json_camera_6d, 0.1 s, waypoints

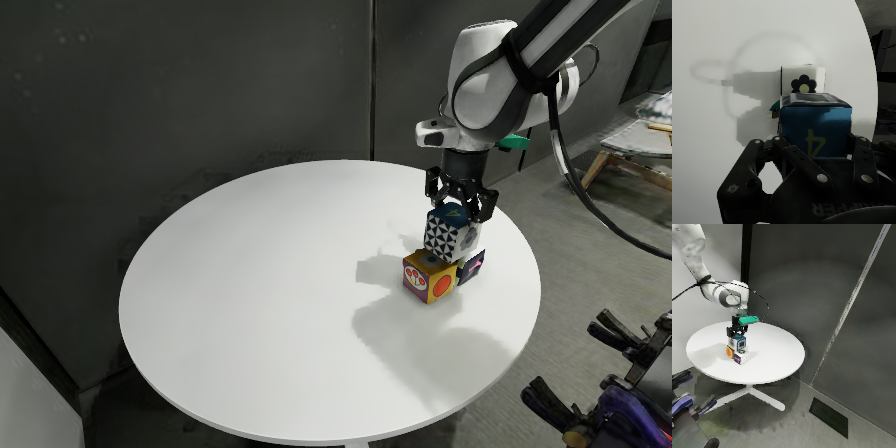R 229 1 692, 4 83 56, 58 43 -69, 70. Camera 549, -5 -83 -56
{"arm": {"position": [0.229, 0.001, 0.692], "rotation": [0.811, -0.354, 0.467, 0.584, 0.433, -0.687], "gripper": 0.070}}

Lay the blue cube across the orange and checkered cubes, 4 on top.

{"arm": {"position": [0.227, 0.010, 0.702], "rotation": [0.809, -0.357, 0.467, 0.586, 0.430, -0.686], "gripper": 0.031}}
